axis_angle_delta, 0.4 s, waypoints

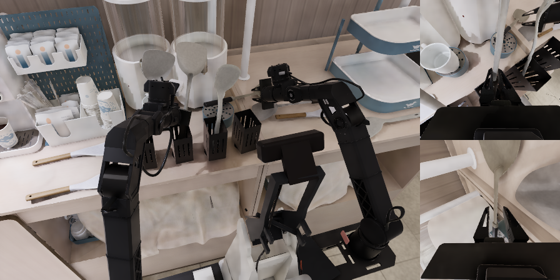R 596 -201 62, 77 24 -58, -60 1 -80, 29. L 462 102 156, 64 -50 -59, -60 -80 3, 11. Camera -203 197 769, 65 -18 -74, -26 -96 0

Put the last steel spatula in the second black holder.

right position: 0.4 -0.1 -0.4; rotation: -0.04 -0.20 -0.98 0.4; gripper: 3.0
left position: -0.1 0.1 -0.9; rotation: 0.74 0.40 0.54 1.1; gripper: 0.0
